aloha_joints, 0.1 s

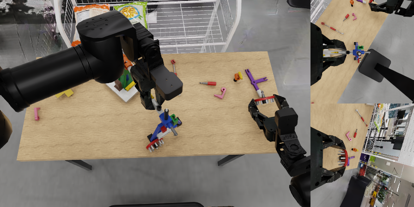R joints 29 -45 -3 -116 -30 19 -14, 481 -387 91, 92 -4 -40, 8 -96 28, 65. L joints -84 24 -94 -86 10 1 -83, 429 -2 180, -22 -13 -97, -52 86 1, 14. Camera 157 10 846, 38 -2 -92, -3 -100 0
[-1.472, 0.426, -1.633, -1.494, 0.181, 0.016, -1.445, 0.15, 0.511, -0.789, -0.058, -2.020, -0.531, 0.328, -0.242, 0.69]

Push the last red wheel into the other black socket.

[-1.472, 0.426, -1.633, -1.494, 0.181, 0.016, -1.445, 0.00, 0.560, -0.806, -0.058, -2.142, -0.556, 0.427, -0.283, 0.26]
